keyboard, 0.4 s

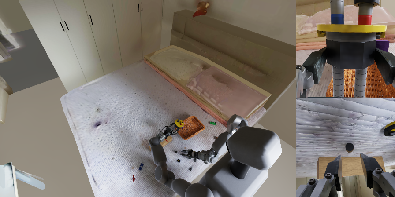R 321 1452 650, -70 60 39, -49 0 -87, 31. L 286 1270 845, 78 0 63, 62 13 -77, 64. Camera 1495, 0 73 69, 100 0 0

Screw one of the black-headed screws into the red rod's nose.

R> a15 f12 w8 i1 e1 L> x20
